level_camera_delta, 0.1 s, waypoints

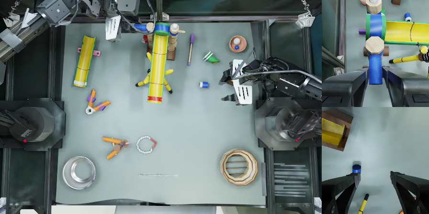R 228 770 116, -26 95 -16, 5 -16 -99, 49. L -69 670 310, 66 75 -5, -12 4 -99, 17. Camera 854, 0 100 7, 100 0 0

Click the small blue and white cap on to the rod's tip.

R479509523513511500501 L499503499499501502486
